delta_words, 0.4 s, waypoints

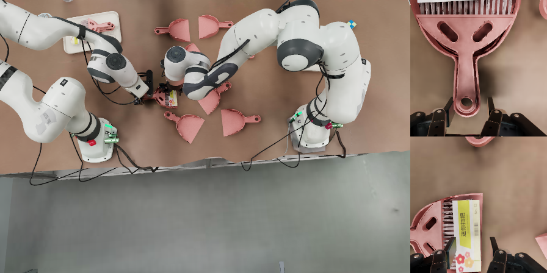R -163 1124 472, -15 99 -2, 98 15 10, 51. L -331 1141 457, 1 100 0, 7 0 -100, 48. Camera 1161, -1 98 22, 100 1 0

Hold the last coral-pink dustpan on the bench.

R left 10 down 5 away 2 ccw 1 close 1 L down 5 away 6 tipaway 0
